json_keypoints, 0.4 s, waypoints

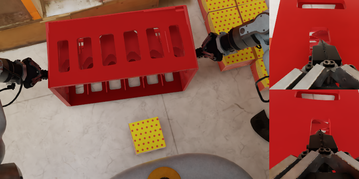R 477 -199 157, 13 62 -77, -99 11 -7, 0. L 520 255 157, 0 -61 -79, 99 -10 7, 0. Camera 162 73 1227, 23 -6 -97, -24 -97 0
{"right": {"points": [461.3, -273.4, 250.1, 486.5, -199.8, 158.2, 466.6, -197.6, 156.7]}, "left": {"points": [520.5, 328.0, 252.7, 529.9, 254.1, 158.0, 510.0, 256.1, 156.7]}}

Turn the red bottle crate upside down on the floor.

{"right": {"points": [464.4, -253.7, 232.6, 489.2, -179.9, 140.8, 469.4, -177.7, 139.3]}, "left": {"points": [518.7, 309.8, 234.9, 527.3, 236.0, 140.2, 507.5, 238.0, 138.9]}}
